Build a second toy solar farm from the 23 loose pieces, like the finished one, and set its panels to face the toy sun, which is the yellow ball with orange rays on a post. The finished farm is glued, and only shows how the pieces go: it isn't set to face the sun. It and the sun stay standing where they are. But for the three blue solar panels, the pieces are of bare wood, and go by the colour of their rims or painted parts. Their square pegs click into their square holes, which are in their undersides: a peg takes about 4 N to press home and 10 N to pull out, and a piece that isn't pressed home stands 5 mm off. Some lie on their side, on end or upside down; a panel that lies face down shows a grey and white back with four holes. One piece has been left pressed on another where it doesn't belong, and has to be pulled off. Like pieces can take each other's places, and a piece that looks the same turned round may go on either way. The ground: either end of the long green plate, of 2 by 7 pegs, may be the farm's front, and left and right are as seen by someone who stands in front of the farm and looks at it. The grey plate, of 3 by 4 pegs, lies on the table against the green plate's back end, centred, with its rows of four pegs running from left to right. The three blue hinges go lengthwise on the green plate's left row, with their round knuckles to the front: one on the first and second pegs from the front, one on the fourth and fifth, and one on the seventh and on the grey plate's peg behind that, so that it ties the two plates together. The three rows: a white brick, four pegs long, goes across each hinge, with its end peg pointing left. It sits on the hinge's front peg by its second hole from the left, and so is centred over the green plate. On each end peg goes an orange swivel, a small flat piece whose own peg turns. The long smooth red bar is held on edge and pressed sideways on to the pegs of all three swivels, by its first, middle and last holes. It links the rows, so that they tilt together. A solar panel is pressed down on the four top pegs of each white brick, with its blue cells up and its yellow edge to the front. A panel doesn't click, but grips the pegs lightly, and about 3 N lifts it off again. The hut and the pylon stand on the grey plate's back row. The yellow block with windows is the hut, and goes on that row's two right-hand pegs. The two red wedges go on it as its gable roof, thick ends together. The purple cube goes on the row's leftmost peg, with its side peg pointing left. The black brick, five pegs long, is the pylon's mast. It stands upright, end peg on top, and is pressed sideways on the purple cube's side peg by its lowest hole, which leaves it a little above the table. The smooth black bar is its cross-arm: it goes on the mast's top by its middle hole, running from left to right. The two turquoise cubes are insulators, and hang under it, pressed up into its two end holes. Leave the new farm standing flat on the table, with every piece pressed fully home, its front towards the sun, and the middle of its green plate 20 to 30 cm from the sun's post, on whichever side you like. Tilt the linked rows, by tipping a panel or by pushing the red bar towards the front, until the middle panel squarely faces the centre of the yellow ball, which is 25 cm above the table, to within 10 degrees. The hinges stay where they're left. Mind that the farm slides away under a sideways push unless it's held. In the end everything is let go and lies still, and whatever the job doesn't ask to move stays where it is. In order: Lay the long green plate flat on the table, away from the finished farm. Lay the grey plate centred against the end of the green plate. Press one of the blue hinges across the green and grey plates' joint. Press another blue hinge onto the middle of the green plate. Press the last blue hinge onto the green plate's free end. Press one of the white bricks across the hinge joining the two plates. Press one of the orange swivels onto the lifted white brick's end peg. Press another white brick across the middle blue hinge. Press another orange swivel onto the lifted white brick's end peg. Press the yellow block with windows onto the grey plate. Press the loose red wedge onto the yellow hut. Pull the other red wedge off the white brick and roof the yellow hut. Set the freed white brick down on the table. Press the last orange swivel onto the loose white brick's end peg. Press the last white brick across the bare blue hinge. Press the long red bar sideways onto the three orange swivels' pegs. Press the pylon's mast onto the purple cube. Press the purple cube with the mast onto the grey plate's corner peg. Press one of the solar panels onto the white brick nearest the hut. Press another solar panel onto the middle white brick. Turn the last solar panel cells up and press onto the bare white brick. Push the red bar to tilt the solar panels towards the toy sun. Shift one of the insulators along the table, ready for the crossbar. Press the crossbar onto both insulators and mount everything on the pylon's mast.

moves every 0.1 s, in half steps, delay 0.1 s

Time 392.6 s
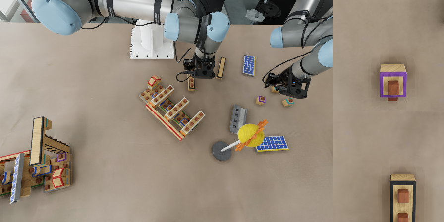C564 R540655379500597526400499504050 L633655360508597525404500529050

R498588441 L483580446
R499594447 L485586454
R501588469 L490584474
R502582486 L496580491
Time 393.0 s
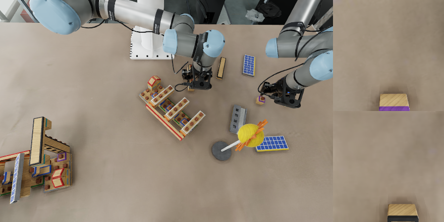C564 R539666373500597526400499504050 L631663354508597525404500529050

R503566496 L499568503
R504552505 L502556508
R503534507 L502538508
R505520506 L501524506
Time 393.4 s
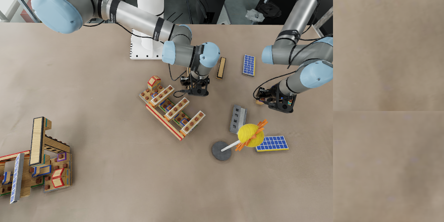C564 R539675371500597526400499504050 L631671353508597525404500529050

R504508505 L502514504
R505502502 L501508502
R505498502 L501504502
R504496500
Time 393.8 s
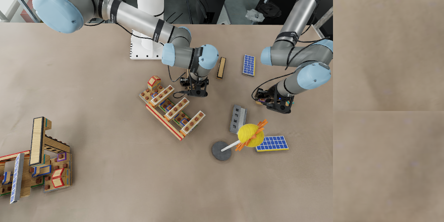C564 R539677372500597526400499504050 L631674354508597525404500529050

R504496500
R504496500
R503496501502500499460 L500498500500500500460
R502498499502500499460 L499498498500500500460
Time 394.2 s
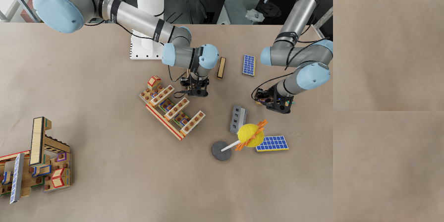C564 R539676372500597526400499504050 L631674354508597525404500530050

R500498500503500501460 L499498498500500500460
hold
R498500496500500500460 L499498498500500500464
R498500496500500500468 L499498498498500501469
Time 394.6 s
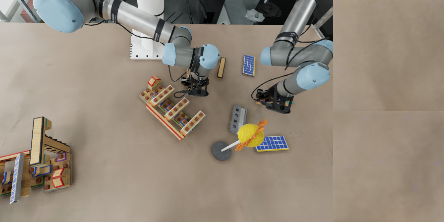C564 R539676373500596527400499504032 L631674354508596525404500530032

R498500496498500501468 L499498498498500501469
R499500498500500500468 L499498498498500501469
hold
hold
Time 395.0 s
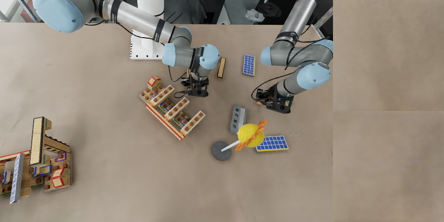C564 R539676372500596527400499504032 L631674354508597525405500530032

hold
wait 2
R500478500 L500480500
R500458500 L500458500
R494440501499508494490 L492442502496494502490
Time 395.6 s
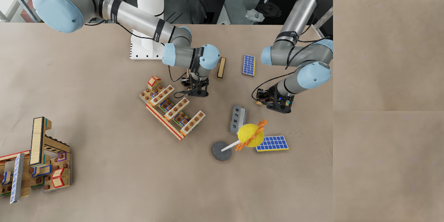C564 R539675372500596527400499504032 L631673353508597524404500530032

R485430501498516487490 L481434502490490502490
R452414505497536470490 L442434503479480508490
R419400507498556454490 L405436505470472512490
R379384511497574437490 L355436507466462521490
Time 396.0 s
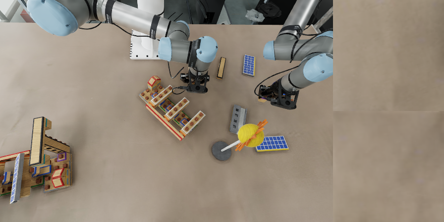C564 R538667372507596526401505510032 L628666353506598520403500526032

R347368513496586427490 L315436511463456529490
R323358514496592422490 L287436513464450537490
R310350515496596418490 L271436516468446544490
R301346515497596415490 L263436518476446551490
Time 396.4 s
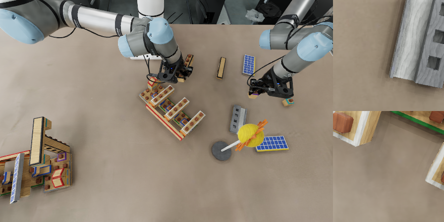C564 R522654373541590515414532541032 L609658354493600505401493509032

R299346516499598414490 L258438518480446556490
R300348513498598412490 L256438519489446561490
R303352510498598412490 L255438520495448564490
R320366504498594417490 L253440520503448567490
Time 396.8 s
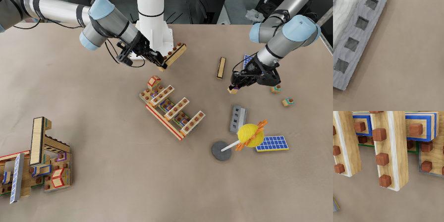C564 R499638374570570490453557567032 L580651355472596491405471488032

R335380499500590420490 L253440520510450568490
R372410492500578431490 L255442521517454569490
R403434487500568440490 L257444520525456570490
R443466483500548458490 L257444520531460569490
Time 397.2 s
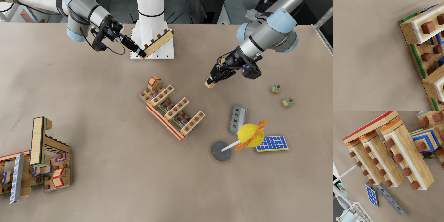C564 R480623374580545460500566575032 L551644357449585485421447469032

R473488480501532473490 L257444520536462571490
R488502484500518487490 L259444520540466570490
R498506490501510493490 L260444521543470568490
R502504495 L277448520543476562490
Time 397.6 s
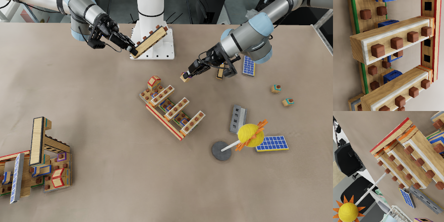C564 R475620372578534447521565573032 L522637359429569485446433450032

R502504499 L292450519542480555490
L322458516535484545490
L348464515531488536490
L382472512524492526490
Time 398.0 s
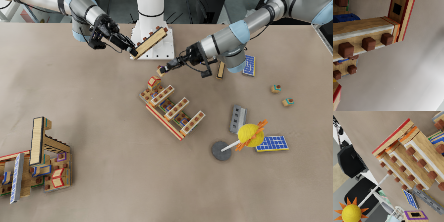C564 R475621371578533446523564573032 L497631361416552488467432434032

L409478510518496518490
L440486509512498512490
L463494506508498507490
L479498503
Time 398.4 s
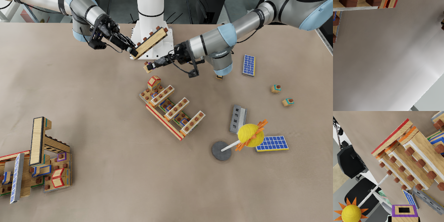C564 R475621372578533446523564573032 L485628362411545489475435428032

L488502503
L493502503
L495502503
L496502502
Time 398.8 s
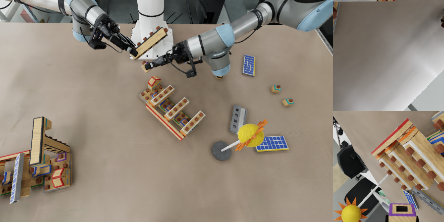C564 R475621372578533446523564573032 L483627362411544489477436427032

hold
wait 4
R506504490500498500490
R514510482
R518514478
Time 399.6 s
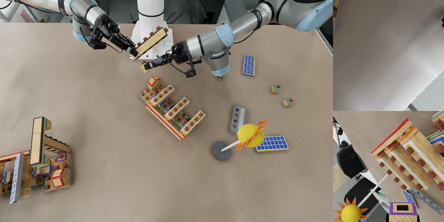C564 R475621371578533447523564573032 L483628362411544490477436427032

R521516479
R516512483
R510508489
R506504493
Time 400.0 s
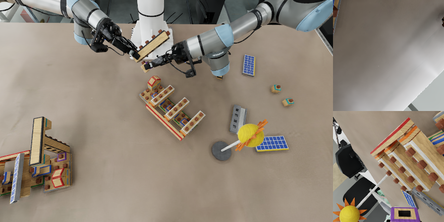C564 R477622369578533447523564573032 L483628363411544490477436427032

R503502496
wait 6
R502502499
R504502498
R505504497
R505504497
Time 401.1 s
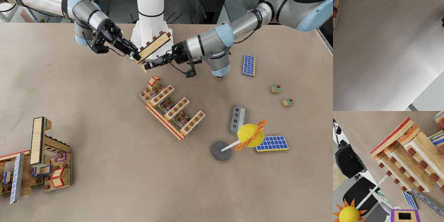C564 R478623368578533447523564573032 L483628362411544490477436427032

R505504496
R505504496
R505504496
R505504496
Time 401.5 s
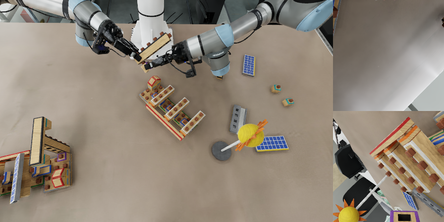C564 R478624368578533447523564573032 L483628362411544490477436427032

R503504496
R500500500
R500500500 L497500504
R498498501 L497498504
